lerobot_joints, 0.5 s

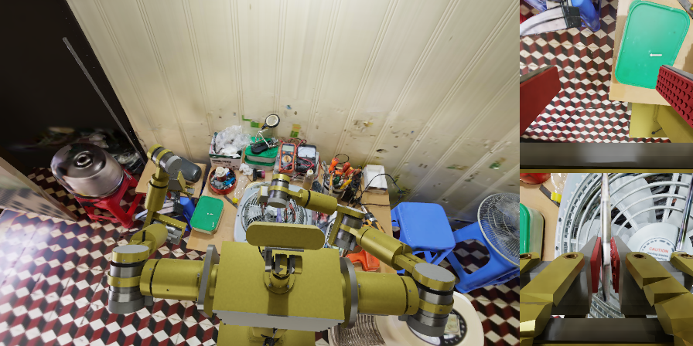R joints -45 114 -165 78 28 -98 -97, 427 54 197, 21 17 -96, 5 -99 -16, 9. L joints -123 -84 107 -117 -24 143 -32, 419 431 228, 4 0 -100, 0 -100 0, 83. Camera -167 38 1352, 55 3 -83, 7 -100 0
{"right_j1.pos": -44.9, "right_j2.pos": 114.4, "right_j3.pos": -164.5, "right_j4.pos": 78.2, "right_j5.pos": 27.9, "right_j6.pos": -98.5, "right_j7.pos": -97.2, "right_grip.pos": 11, "left_j1.pos": -122.8, "left_j2.pos": -84.0, "left_j3.pos": 107.4, "left_j4.pos": -117.1, "left_j5.pos": -24.0, "left_j6.pos": 143.0, "left_j7.pos": -32.3, "left_grip.pos": 100}

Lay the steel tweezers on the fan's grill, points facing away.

{"right_j1.pos": -45.4, "right_j2.pos": 114.4, "right_j3.pos": -165.4, "right_j4.pos": 77.3, "right_j5.pos": 27.7, "right_j6.pos": -97.2, "right_j7.pos": -97.2, "right_grip.pos": 7, "left_j1.pos": -122.8, "left_j2.pos": -84.0, "left_j3.pos": 107.4, "left_j4.pos": -117.1, "left_j5.pos": -24.0, "left_j6.pos": 143.0, "left_j7.pos": -32.3, "left_grip.pos": 100}
